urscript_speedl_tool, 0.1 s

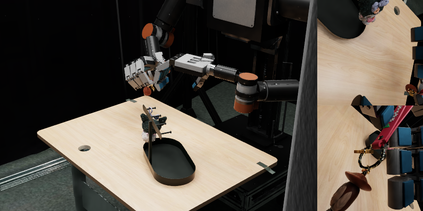R -21 749 1818, 34 71 -62, 86 5 51, 0, tips -100 -74 129, -82 -85 115, -51 -88 93, -26 -103 86. L 100 696 1681, -14 99 10, -99 -14 -3, 87, tips -102 52 142, -127 158 144, -95 170 143, -65 181 139. Camera 917, 0 42 91, 100 0 0

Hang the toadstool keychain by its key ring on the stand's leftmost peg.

speedl(in_tool([-0.051, 0.030, 0.015, 0.03, -0.14, 0.04]), a=5) # right
rq_move(255) # right
set_thumb([0.000, 0.000, 0.000]) # right
set_index([0.000, 0.000, 0.000]) # right
set_middle([0.000, 0.000, 0.000]) # right
set_ring([0.000, 0.000, 0.000]) # right
speedl(in_tool([-0.016, -0.013, -0.027, -0.05, -0.31, -0.19]), a=5) # left
rq_move(98) # left
set_thumb([0.000, 0.000, 0.000]) # left
set_index([0.000, 0.000, 0.000]) # left
set_middle([0.000, 0.000, 0.000]) # left
set_ring([0.000, 0.000, 0.000]) # left
